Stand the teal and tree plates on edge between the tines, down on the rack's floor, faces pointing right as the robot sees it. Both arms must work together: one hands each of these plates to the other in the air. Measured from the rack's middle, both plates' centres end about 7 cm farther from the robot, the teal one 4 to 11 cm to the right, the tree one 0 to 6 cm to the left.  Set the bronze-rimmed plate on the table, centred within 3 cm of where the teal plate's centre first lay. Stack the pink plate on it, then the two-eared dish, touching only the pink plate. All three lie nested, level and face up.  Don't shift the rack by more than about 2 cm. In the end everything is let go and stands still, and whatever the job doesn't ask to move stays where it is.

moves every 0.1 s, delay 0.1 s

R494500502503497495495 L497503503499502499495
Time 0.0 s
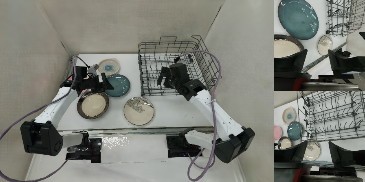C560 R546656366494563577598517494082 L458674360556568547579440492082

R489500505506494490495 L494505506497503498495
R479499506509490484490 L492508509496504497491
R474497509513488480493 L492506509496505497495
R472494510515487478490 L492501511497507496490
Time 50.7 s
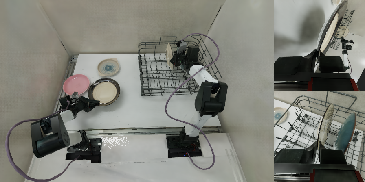C560 R563667421465544583591494542025 L437704352556549567524414544009

R502546478482502501500 L515462552522504503492
R502546477481502501500 L516461555524502502492
R502546475481502501500 L517461558525501502492
R503546474481502501500 L523464563525502501492
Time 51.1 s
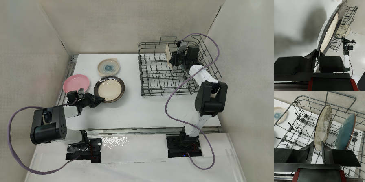C560 R563667421465543583591493542026 L444706359557550565525414544009

R506542465481502502500 L530470561524504501492
R509539456480501502500 L530472560525503500492
R510537453480501502500 L523469556526501500492
R512523451482501502500 L514471545525501499492
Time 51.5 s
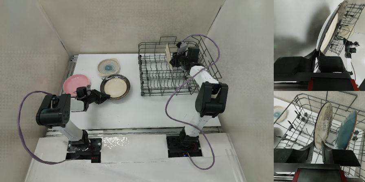C560 R565668418466545583591493541026 L453713366560551561528415544009

R511513449484500503500 L507472536524501499492
R510511449485500503500 L504472532524502499492
R508506450486499504510 L502480526519501500492
R503507452486498504510 L500486520514500501492
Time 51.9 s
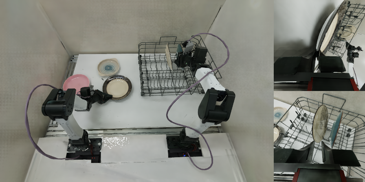C560 R571656411469540586592489538028 L454717368560551561528415544009

R501509454485497505508 L498495514509499502492
R499519459483497505500 L497498511507498503492
R500515464485497505505 L497497511506498503492
R501509469488498505500 L497497511504498503492
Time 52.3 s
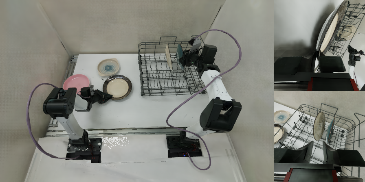C560 R574646405468536588591486539037 L454717368560550562528414543009

R501507473489498505500 L497497511504498503492
R498511477489498505500 L498495511503498503514
R494519480487498505500 L499493512503498503513
R492530483484498505500 L494490501502499503512
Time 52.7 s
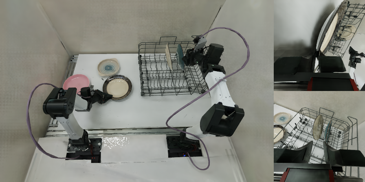C560 R576639402469532590591483538040 L454716369561550562527414543020

R492535484483498506500 L488489488500500503500
R493535484483498506500 L480484478500499503500
R493535485483498506500 L476481472500500503500
R493534486484499505500 L470481473498494504500
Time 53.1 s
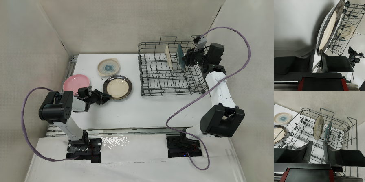C560 R575640401468533589591485539040 L450713363559552562527415546021

R495531487485499505500 L468484474495489504500
R496527490487500504500 L464488483493483505506
R498523492490500504500 L461492492492479506506
R498519495492500503500 L458497500490475507506
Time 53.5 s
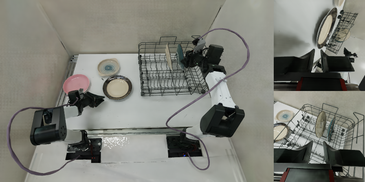C560 R574644399466539585591490541040 L439705357549555568522417551026

R499514497494500502500 L455499502489472507500
R499510498496501501500 L451498505489471507500
R500506499 L447495509490471507500
L445495513490471507505
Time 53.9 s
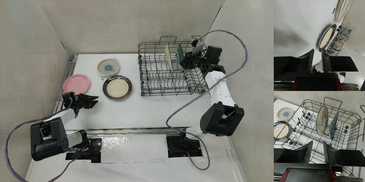C560 R574648398465543583591494541040 L427706354530564570510425565028

L443495515491471507505
L444495516491471506506
R501498501 L444497516491472506500
R501498501 L457498514493479505500
